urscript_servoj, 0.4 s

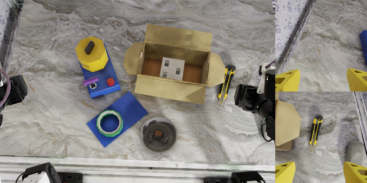R joints 6 57 65 -61 10 9, 256 -308 251, 62 -11 -78, -13 -99 4, 60. L joints 17 55 65 -55 -1 0, 255 392 266, 65 23 -72, 33 -94 -1, 57. Camera -3 -5 935, 35 3 -94, 4 -100 -2
servoj([0.1038, 0.9894, 1.1370, -1.0601, 0.1740, 0.1541]) # right
rq_move(91) # right
servoj([0.2914, 0.9656, 1.1277, -0.9610, -0.0147, -0.0003]) # left
rq_move(99) # left

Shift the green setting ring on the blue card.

servoj([-0.0380, 0.9647, 1.1311, -0.9767, 0.0437, 0.0318]) # right
rq_move(89) # right
rq_move(96) # left
